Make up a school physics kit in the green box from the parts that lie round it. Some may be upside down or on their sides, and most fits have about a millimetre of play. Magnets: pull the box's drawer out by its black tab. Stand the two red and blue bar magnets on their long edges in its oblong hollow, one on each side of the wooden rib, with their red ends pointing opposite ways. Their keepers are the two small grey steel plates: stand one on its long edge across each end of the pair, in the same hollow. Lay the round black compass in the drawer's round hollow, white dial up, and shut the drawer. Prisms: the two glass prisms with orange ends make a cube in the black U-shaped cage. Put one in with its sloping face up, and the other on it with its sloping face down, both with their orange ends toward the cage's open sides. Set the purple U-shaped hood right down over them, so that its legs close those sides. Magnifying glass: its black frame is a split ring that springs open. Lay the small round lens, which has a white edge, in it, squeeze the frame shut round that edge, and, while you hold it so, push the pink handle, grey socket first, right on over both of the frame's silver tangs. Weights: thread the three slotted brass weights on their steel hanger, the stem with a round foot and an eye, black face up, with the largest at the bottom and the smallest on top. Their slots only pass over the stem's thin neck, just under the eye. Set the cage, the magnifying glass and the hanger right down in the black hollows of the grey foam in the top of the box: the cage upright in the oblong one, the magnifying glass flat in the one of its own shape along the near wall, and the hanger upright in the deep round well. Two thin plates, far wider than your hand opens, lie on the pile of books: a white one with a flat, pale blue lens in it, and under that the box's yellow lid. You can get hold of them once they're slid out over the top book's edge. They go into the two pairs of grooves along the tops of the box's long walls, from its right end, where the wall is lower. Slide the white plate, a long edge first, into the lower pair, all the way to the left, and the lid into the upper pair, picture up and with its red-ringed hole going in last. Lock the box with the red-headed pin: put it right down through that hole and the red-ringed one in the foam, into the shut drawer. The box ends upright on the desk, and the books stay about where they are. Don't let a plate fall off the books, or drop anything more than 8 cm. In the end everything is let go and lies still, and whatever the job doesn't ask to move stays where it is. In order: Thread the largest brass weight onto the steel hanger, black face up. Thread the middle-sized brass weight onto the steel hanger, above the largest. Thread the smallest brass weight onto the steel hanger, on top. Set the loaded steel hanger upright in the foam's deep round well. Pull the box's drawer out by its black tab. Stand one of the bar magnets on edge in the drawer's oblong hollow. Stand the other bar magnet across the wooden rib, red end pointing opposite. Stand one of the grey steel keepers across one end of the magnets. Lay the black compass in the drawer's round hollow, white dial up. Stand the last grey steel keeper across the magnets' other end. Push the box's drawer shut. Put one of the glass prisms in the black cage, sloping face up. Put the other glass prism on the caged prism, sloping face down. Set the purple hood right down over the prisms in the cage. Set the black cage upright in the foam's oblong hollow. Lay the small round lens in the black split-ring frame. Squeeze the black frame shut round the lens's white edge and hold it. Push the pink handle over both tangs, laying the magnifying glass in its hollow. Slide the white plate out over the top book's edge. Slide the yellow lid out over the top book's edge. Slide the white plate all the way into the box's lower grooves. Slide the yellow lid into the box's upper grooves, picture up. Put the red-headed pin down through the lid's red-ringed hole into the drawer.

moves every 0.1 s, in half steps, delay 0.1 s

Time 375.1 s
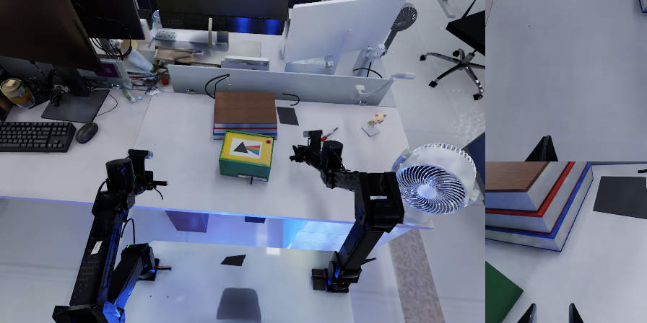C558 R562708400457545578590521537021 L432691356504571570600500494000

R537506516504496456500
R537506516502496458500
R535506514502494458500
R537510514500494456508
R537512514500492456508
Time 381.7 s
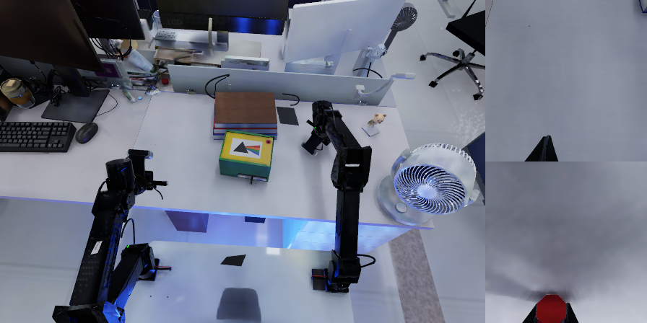C558 R599727422536588531434501575016 L432691356504571570600500494000

R498502500500500502494
hold
hold
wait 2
R494466496500502504490
R488432493503502510490
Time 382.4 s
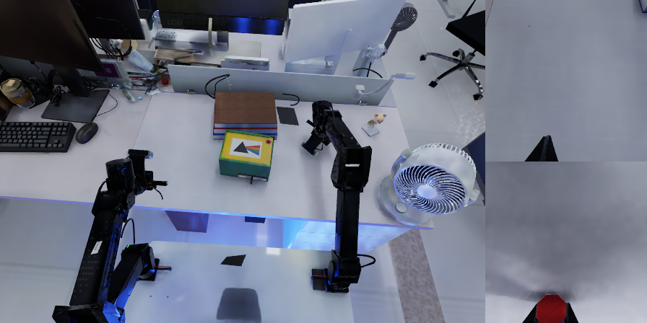C558 R599727422535588531434501575016 L432691356504571570600500494000

R469420486505508522490
R457420486512514529490
R449434483510516538490
R447446481508516540490
R445448479506516540490
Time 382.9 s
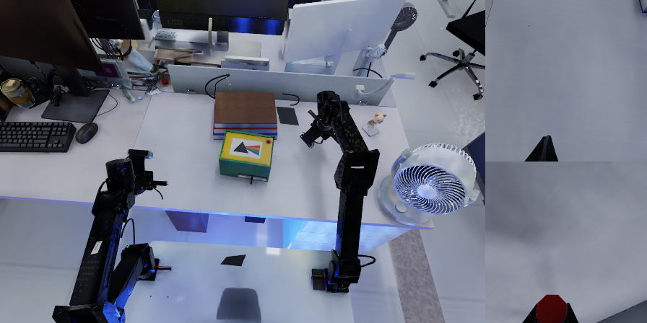C558 R589712418514594533443481580016 L432691356504571570600500494000

R445448481504516540490
R443448479502516540490
R443448479502516540490
R443446481502516540490
R443448481500514540490
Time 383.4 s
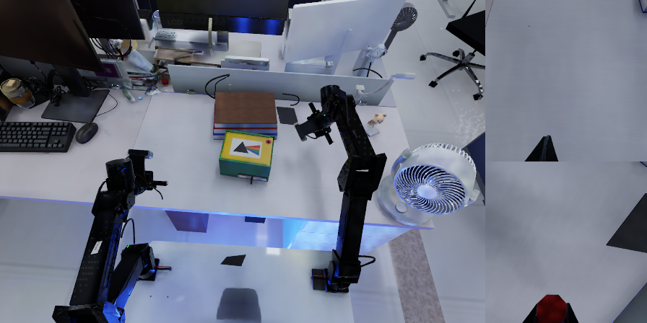C558 R576701413488593534462464585016 L432691356504571570600500494000

R443454479496514540490
R443454479494514540490
R441452479492514542490
R441450479490514543490
R441448479490512541490
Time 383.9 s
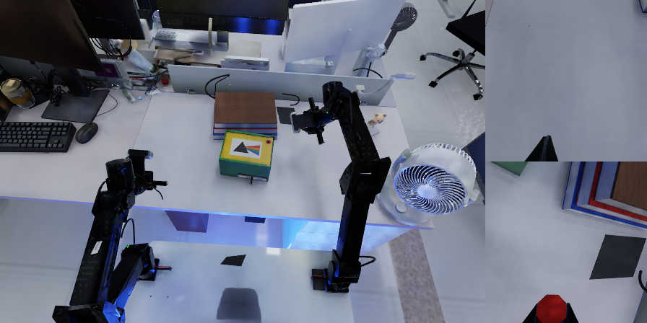C558 R565693409465588531482461590016 L432691356504571570600500494000

R441448479488512541490
R441448477486510541490
R441450477486510541490
R441450477484508541490
R439450479482508541490
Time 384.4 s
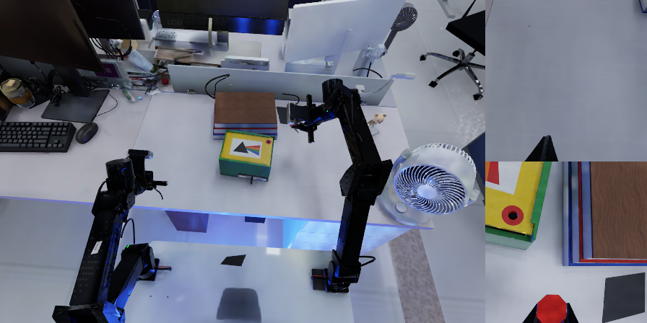C558 R552684404442577526502469595016 L432691356504571570600500494000

R441454477480506541490
R443456479480506537490
R461464486487504527490
R465470488489502523490
R467472488489500521490
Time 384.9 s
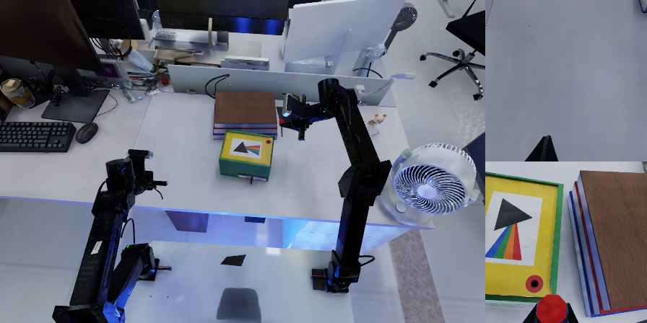C558 R541677400425563519513486598016 L432691356504571570600500494000

R467472488491500520490
R471476489493500518490
R480480493497500512490
R484484495497500510490
R484490495497500510490
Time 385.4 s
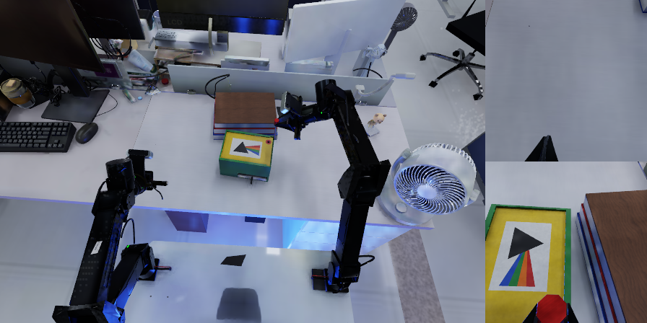C558 R537674399419556516516495599016 L432691356504571570600500494000

R482494493497498512490
R480494493497498512490
R480492495499498512490
R486488497500500508490
R492484498
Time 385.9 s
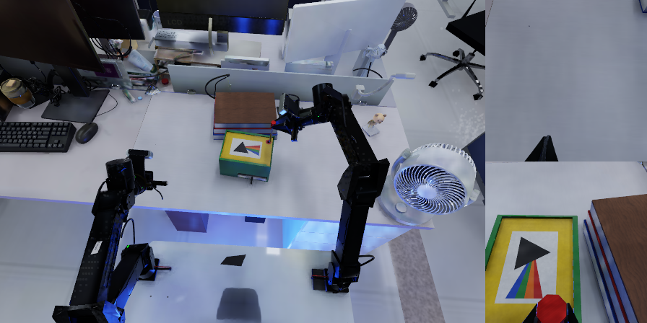C558 R534676398415552514516501599016 L432691356504571570600500494000

R494484498
R494486498
R494486498
R494486498
R496490498
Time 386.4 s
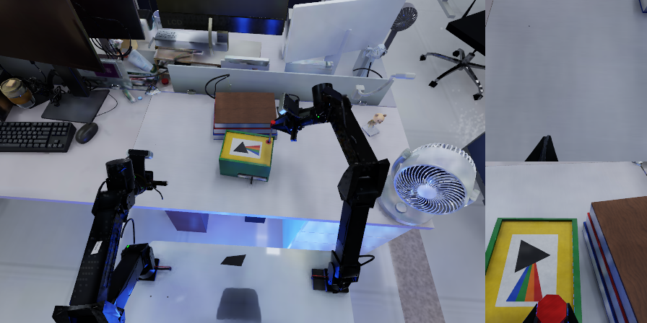C558 R533675398415551514517501599016 L432691356504571570600500494000

R498494500
hold
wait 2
R498502500500498498490
R498506500500498496490
R498510500
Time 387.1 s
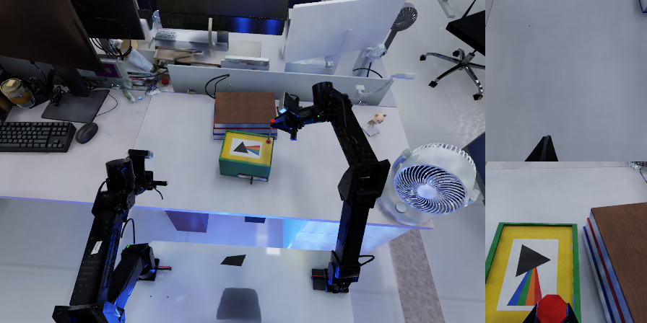C558 R533673397414550514516499599016 L432691356504571570600500494000

R502516500
R502516502
R502514502
R502520502
R502524502
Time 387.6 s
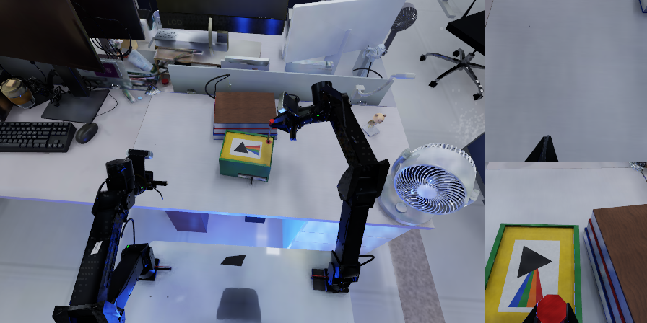C558 R532674397415550513515500599016 L432691356504571570600500494000

R502522502
R502520504
R502520504
R502520504
R502518502
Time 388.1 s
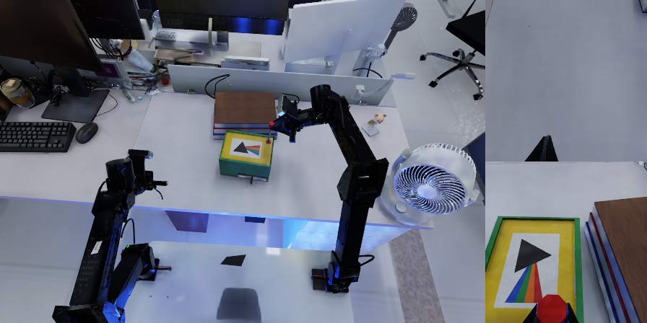C558 R532678397415551513515500599016 L432691356504571570600500494000

R502518502
R500518502
R500516502
R502518502
R502516502
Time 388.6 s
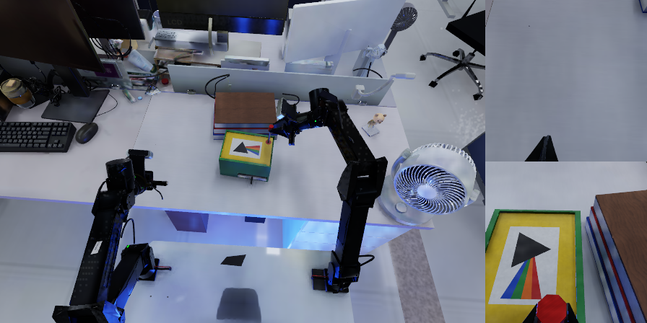C558 R533682397415551513515500599016 L432691356504571570600500494000

R500514502
R500516502
R502516502
R502514502
R500516502
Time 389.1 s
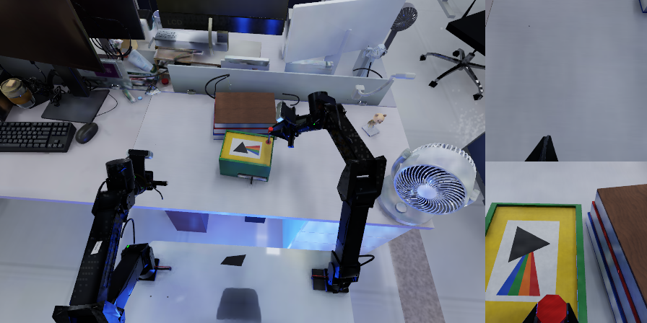C558 R533685397415551513515500599016 L432691356504571570600500494000

R500516502
R502516502
R500516502
R500518502
R502518502
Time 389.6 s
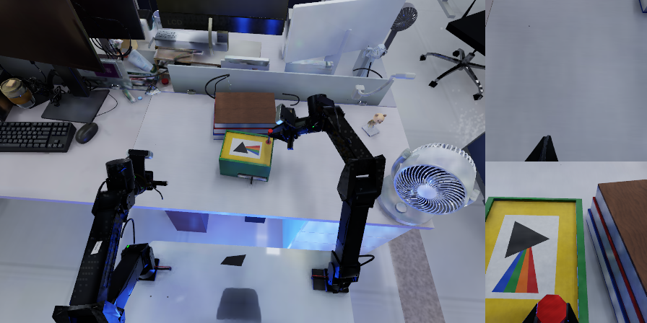C558 R532687397415551513515500599016 L432691356504571570600500494000

R502520502
R502518502
R500520502
R500522502
R500522502
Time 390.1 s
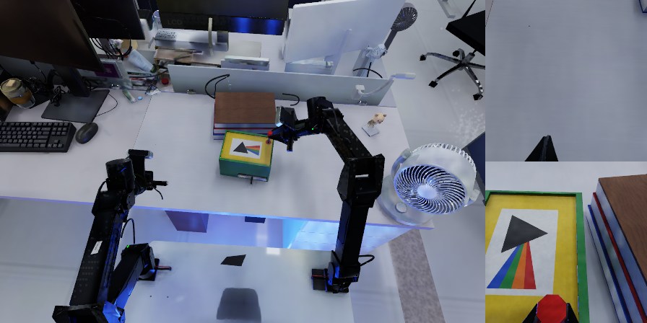C558 R533690397415551513515500599016 L432691356504571570600500494000

R500520500
R500520500
R500520502
R500520502
R500522500
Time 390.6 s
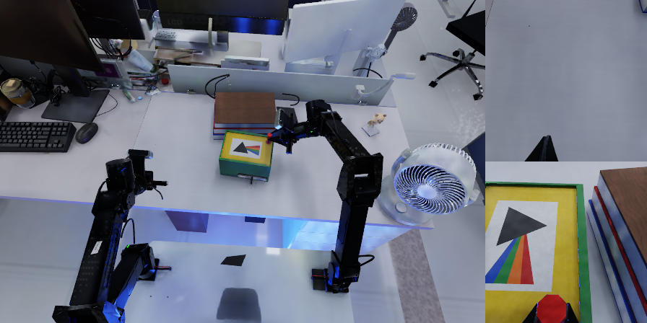C558 R533694398415551513515499599016 L432691356504571570600500494000

R500520500
R500518502
R500520502
R500520500
R500514500
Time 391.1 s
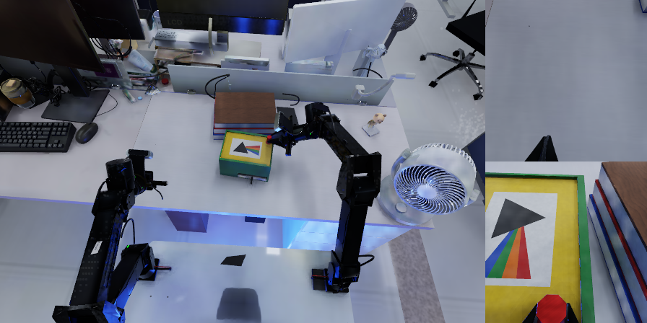C558 R533697398415551513515499599016 L432691356504571570600500494000

R500508502
R500506500
R500506500
R500506500
R500506500
R500504500
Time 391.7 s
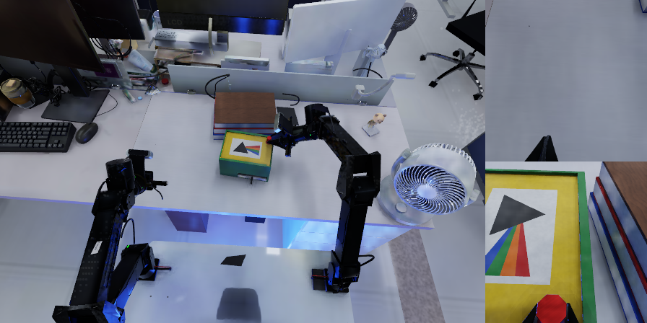C558 R533698398415551513515499599016 L432691356504571570600500494000

hold
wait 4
R500502500500500500514
R500502500500500500513
R502502500500500500510
hold
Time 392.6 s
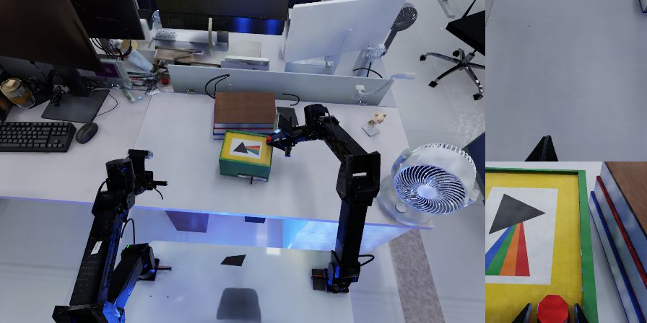C558 R532699397415551513515500599027 L432691356504571570600500494000

hold
hold
R512470497
R524442495
R530426494
R530422492
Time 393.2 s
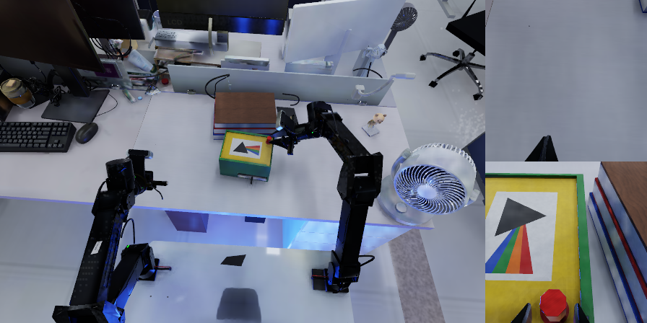C558 R536692398416552514516500599028 L432691356504571570600500494000

R515450489
R503476490
R498488494
R496488496
R496488496
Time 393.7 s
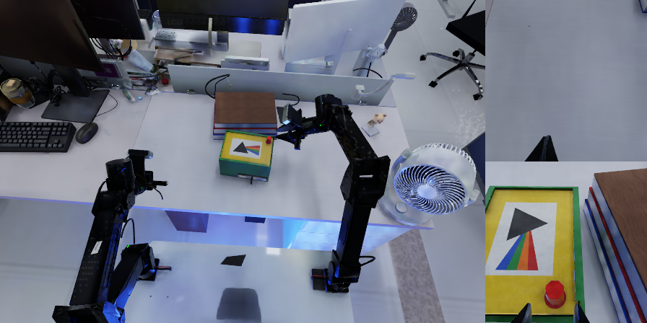C558 R539687397416552513516501599028 L432691356504571570600500494000

R496488496
R496490496
R498490498
R498494500
hold
hold
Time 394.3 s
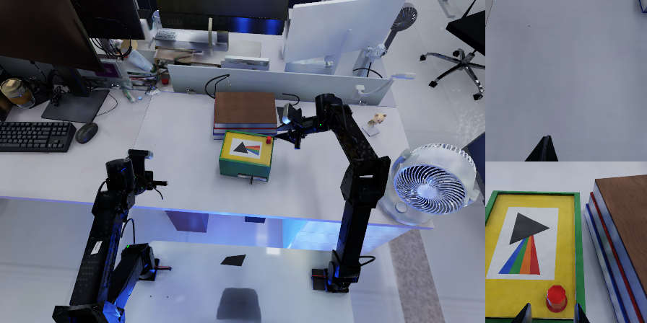C558 R538686397415551513515500599028 L432691356504571570600500494000

hold
L500500500500500500540
L500500500500500500540
L500500500500500500529
L500500500500500500509
hold
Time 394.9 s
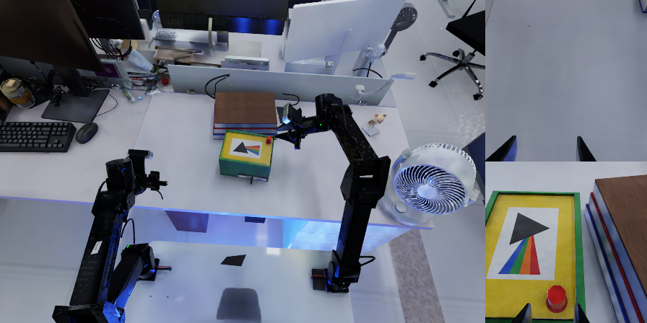C558 R538686397415551513515500599028 L432691356504571570600500494039

hold
hold
hold
hold
hold
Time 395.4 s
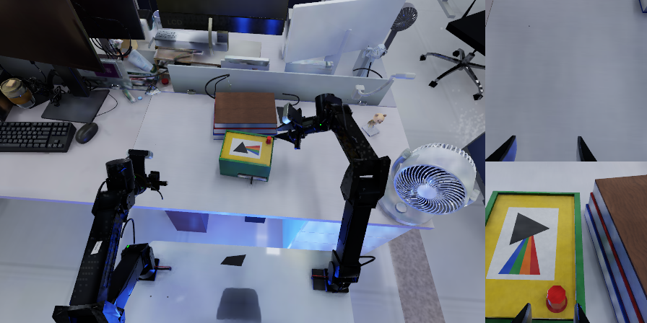C558 R538686397415551513515500599028 L432691356504571570600500494040

hold
hold
hold
hold
hold
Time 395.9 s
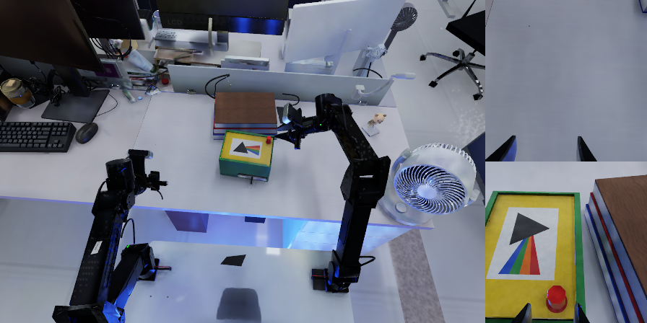C558 R538686397415551513515500599028 L432691356504571570600500494040

hold
hold
hold
hold
hold
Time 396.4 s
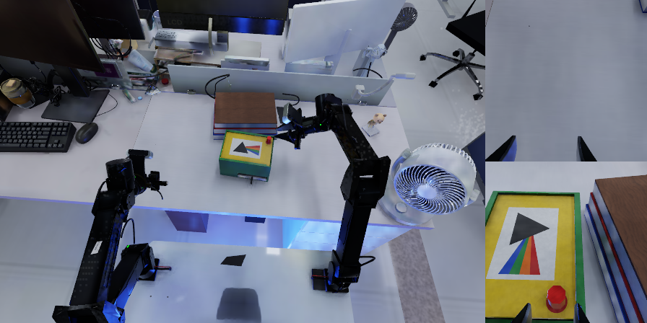C558 R538686397415551513515500599028 L432691356504571570600500494040

done
